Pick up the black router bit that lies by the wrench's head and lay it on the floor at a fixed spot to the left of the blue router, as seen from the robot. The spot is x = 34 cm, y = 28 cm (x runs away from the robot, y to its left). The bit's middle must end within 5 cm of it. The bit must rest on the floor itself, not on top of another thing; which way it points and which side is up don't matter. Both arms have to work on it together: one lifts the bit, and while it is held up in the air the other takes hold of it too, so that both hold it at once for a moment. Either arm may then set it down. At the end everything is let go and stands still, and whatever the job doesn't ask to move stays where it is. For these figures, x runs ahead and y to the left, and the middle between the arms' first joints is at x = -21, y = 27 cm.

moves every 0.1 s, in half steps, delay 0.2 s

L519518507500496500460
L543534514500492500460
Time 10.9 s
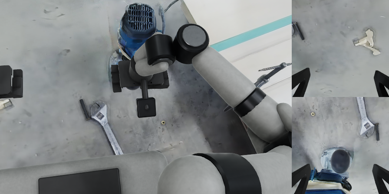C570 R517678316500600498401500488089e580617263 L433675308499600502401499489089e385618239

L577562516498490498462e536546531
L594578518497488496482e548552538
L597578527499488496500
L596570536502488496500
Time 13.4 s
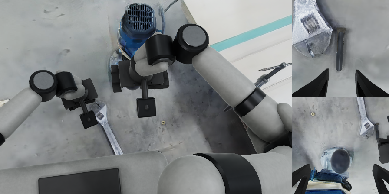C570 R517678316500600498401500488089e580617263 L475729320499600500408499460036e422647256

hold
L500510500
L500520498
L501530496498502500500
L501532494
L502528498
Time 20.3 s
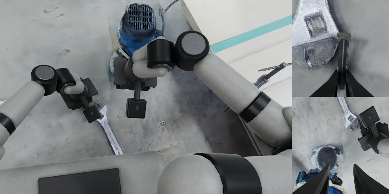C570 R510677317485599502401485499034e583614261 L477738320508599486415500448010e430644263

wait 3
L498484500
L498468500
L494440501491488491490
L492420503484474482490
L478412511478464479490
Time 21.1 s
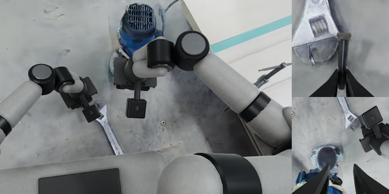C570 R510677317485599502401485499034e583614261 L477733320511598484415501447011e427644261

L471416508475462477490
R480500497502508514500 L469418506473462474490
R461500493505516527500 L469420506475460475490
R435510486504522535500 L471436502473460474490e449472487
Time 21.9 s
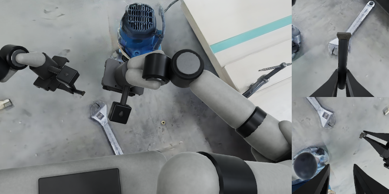C570 R497678317462592512409460512034e584621256 L471703321558576471453502412011e409639255

R439534504505524541500 L502498498497496496490e491484507
R463528505502522534500 Le493478511
R475518505500518528500 L496498501
R487508504500510516500 L495494505
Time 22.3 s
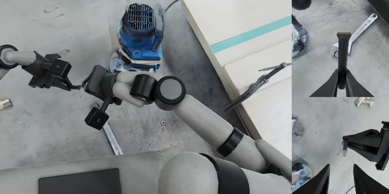C570 R483684318440577523427436523034e580633250 L470701322565570473462500408011e407639254

R494504501499504506500 L498496504
R496498501
R496496501 L500496502
R496496501
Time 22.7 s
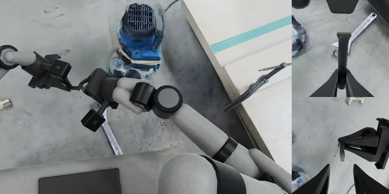C570 R481686318435571527434430526034e579637247 L470701322565571473462500408011e406637254

R496498501
hold
hold
hold
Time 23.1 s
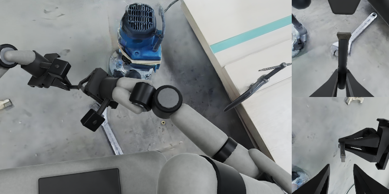C570 R481686318435571527434429526034e578638247 L470700322565571473462500408011e406637254

hold
R485512504
R471524508
R467528508
R470522510
R480512512
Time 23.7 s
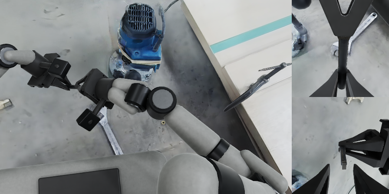C570 R478689319435570528435429528034e575641247 L470700323565571473462500408011e406637254

R487506506
R494502501500498498467
R498500500500498498467
R498498500500498498482
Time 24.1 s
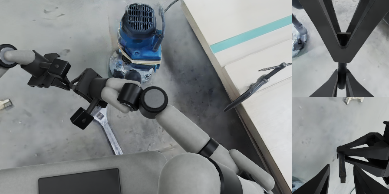C570 R474692321434570528436429528026e571645248 L470700323565571473462500408011e406637254

R500498500500498498490
R500498500500498500490
R500498500502498500490
hold
hold
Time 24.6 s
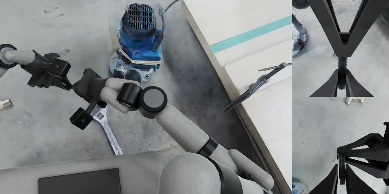C570 R474692320435570528435429528011e571645248 L470700323565571473462500408011e406637254

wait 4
R500500500500500500525
R500500500500500500525
R500500502500500500520
hold
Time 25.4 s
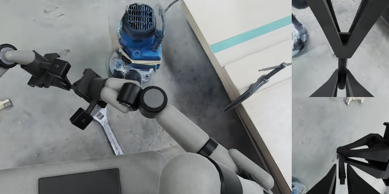C570 R474692320434570528435429527023e571645248 L470700323565571473462500408011e406637254

hold
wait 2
R515484492 L492516517509494511490
R532468486 L482532532519488523490
R542458483 L477548557526484532490
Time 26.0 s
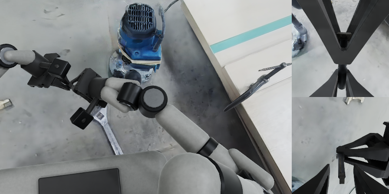C570 R474692320434570528435429527034e572644248 L469701323565572475463501407011e406637255

R545466482 L474556579528484532490
R535478480 L482560594528482532490
R526484487 L496560592528482530490
R515494492e518468504 L503562589530484530490
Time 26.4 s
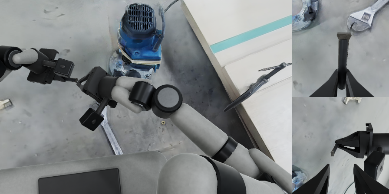C570 R480684318434570528435429526034e579637247 L464710333551586492471509405011e408637256

R505498495e511478507 L505566583530484532490
L508564566528482532490
R503496506 L513558552528484530490
R501498504 L512546532525486525490
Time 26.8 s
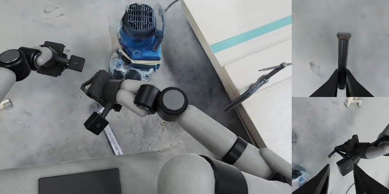C570 R483682315434571527435429526034e583632247 L460727352525595519480525405011e423639264

L513542512518488518490
Re505484509 L510528503509494509490
Re505482511 L502520500
L504508502
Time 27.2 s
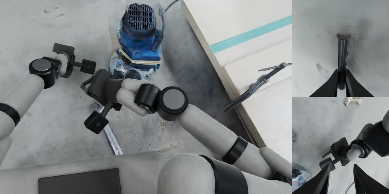C570 R483682316434570527435429527034e583631247 L461736358507593536482537409011e436641268

L506504503
L506502501
R500500500 L500500500
L500500500
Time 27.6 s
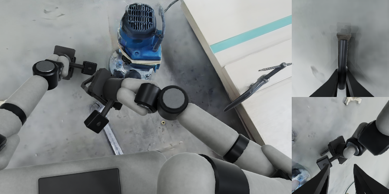C570 R483682316434570527435429527034e583629248 L461738358506593536483537409011e439641269

hold
hold
hold
hold
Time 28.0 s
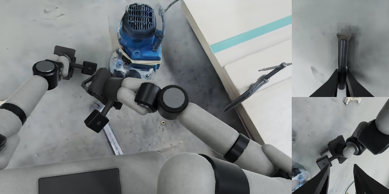C570 R484681317434570528435429527034e583629248 L461738358506593536483537409011e439641269

L500496498500500500514
L500492498500500500508
L497486496500500500523
L487484488498498502516
L483460478498498504513
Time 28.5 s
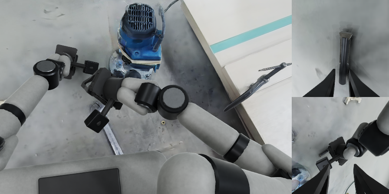C570 R484681317434570528435429527034e583629248 L463736359507592538482538409022e437641268

L482440467498498504505
L480432465
L472434468
L476460481
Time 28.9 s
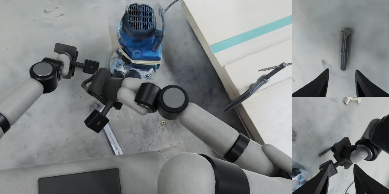C570 R484681317434570528435429527034e583629248 L464726354507592537483538409036e426642263

L487488492
L491506495
L497506494
L497506494
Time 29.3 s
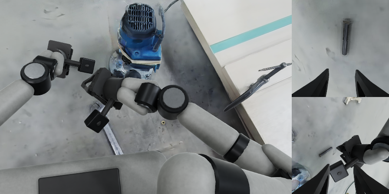C570 R484681317434570528435429527034e583629248 L461718352506592538483539409036e418640260

L497506494
L497504496
L496502498
hold
hold
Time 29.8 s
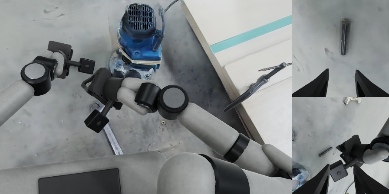C570 R484681317434570528435429527034e583629248 L461718352506593537483538409036e418640260

hold
hold
hold
hold
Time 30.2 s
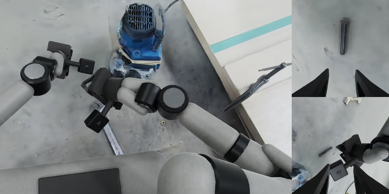C570 R484681317434570528435429527034e583629248 L461718352506593537483538409036e418640260

hold
hold
hold
hold
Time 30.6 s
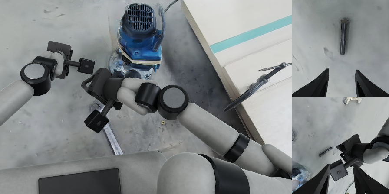C570 R484681317434570528435429527034e583629248 L461718352506593537483538409036e418640260

hold
hold
hold
hold
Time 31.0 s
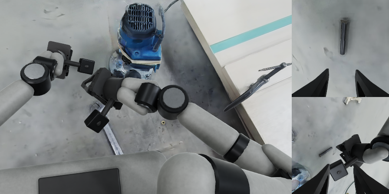C570 R484681317434570528435429527034e583629248 L461718352506593537483538409036e418640260

done
